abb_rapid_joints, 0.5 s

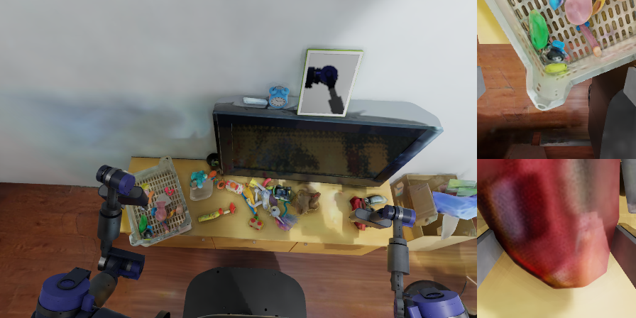R joints 101 -69 -68 -72 16 84 6, 464 -561 25, 13 -3 -99, -29 -96 -1, 67. L joints 58 81 -91 -108 -13 140 -19, 412 473 303, -2 1 -100, -3 -100 -1, 90. Camera 56 34 1436, 47 2 -88, 4 -100 0
T_ROB_R: MoveAbsJ [101.0,-69.2,-67.7,-72.5,16.0,83.8,6.1], vmax, fine, tool0;
T_ROB_R: g_MoveTo 67.1;
T_ROB_L: MoveAbsJ [58.2,81.5,-90.8,-107.5,-13.3,140.0,-18.9], vmax, fine, tool0;
T_ROB_L: g_MoveTo 89.6;

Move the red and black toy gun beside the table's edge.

T_ROB_R: MoveAbsJ [101.4,-69.2,-67.8,-71.3,15.8,83.0,6.0], vmax, fine, tool0;
T_ROB_R: g_MoveTo 60.4;
